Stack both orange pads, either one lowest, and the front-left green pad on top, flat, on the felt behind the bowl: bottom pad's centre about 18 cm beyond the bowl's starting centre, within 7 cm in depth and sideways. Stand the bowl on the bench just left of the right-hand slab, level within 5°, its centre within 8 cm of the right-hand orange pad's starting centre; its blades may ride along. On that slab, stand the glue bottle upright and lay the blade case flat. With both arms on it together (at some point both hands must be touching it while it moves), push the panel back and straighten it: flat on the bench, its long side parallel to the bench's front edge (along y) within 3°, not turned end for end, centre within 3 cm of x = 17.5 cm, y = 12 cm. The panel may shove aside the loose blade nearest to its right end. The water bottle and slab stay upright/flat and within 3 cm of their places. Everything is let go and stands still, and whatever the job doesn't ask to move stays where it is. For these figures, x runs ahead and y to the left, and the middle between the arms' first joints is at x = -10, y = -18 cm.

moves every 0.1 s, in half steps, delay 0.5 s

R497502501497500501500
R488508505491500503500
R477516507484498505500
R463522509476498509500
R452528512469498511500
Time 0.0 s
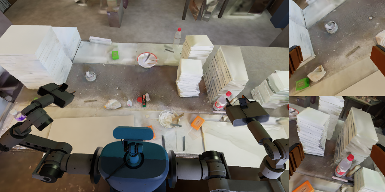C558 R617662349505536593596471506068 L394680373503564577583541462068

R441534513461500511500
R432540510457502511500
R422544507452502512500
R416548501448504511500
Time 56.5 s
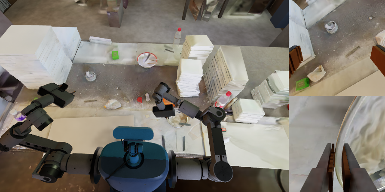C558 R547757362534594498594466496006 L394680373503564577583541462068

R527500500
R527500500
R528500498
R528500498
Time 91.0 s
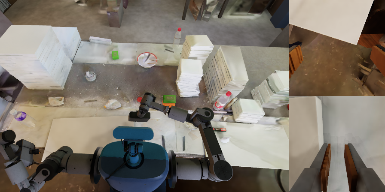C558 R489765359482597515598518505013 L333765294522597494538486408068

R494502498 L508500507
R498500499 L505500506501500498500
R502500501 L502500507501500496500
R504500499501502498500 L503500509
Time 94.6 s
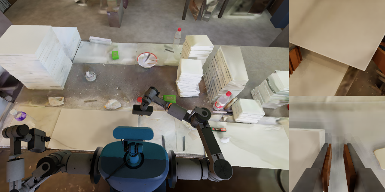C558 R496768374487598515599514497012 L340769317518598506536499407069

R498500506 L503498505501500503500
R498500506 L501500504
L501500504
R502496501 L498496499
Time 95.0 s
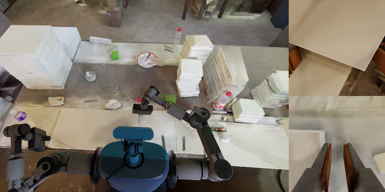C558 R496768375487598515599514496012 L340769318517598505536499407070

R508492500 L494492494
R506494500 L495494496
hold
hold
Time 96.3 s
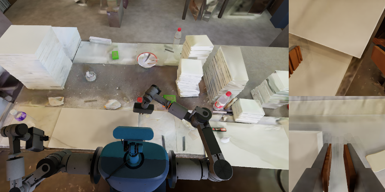C558 R498766376486598515599515496012 L338766318517598506532500405069

R502474501500500500505 L498474499502500494500
R503474499 L499474497502500494500
R500484500 L500486500
R500494500
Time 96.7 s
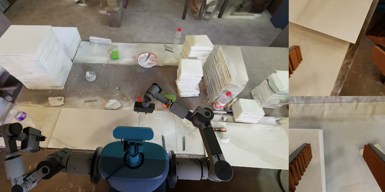C558 R499761376486598515599515496058 L336761316519598506529500404069

hold
hold
hold
hold
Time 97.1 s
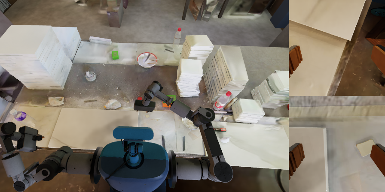C558 R499756376486598515599515495068 L335756316523597507529500404069

hold
hold
hold
hold
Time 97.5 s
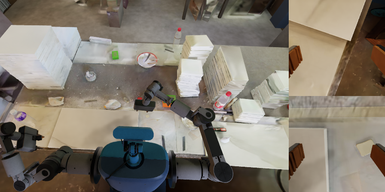C558 R499755376486598515599515495068 L335756316523597507529500404069

hold
hold
hold
hold
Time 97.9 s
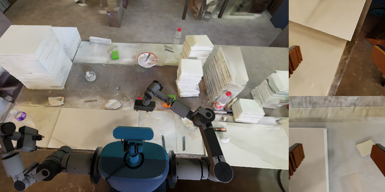C558 R499755376486598515599515495068 L336756316523597507529500404069

done
